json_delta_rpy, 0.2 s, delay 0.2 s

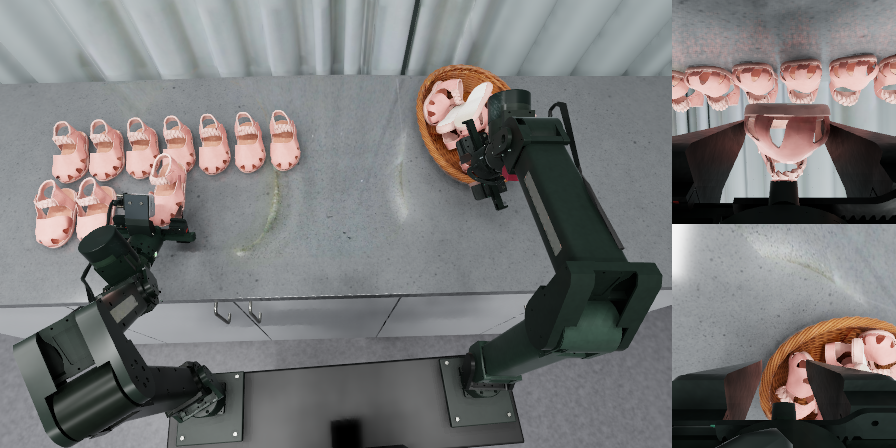R 377 -275 151, 36 0 -93, 90 26 35, 42. L 364 347 91, 91 -8 -40, 11 99 4, 64. Camera -23 17 823, 41 -3 -91, -7 -100 0

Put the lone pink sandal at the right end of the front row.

{"right": {"position": {"x": 1.6, "y": -22.9, "z": -9.5}, "rotation": {"roll": 1.4, "pitch": 0.5, "yaw": -2.5}}, "left": {"position": {"x": -1.2, "y": 23.9, "z": -6.5}, "rotation": {"roll": -0.5, "pitch": 1.7, "yaw": 2.5}, "grip": 0.69}}
